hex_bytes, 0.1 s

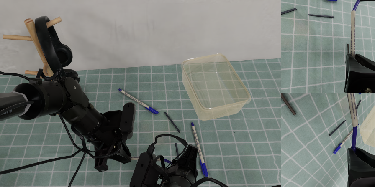R 77 533 178, 22 80 55, 36 -59 72, 6. L -56 537 212, 48 85 -22, -7 -21 -97, 8. Camera 641, -3 80 60, 100 4 0

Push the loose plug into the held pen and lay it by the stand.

80282081680287176CFFF7FF7FC800800800800FFF
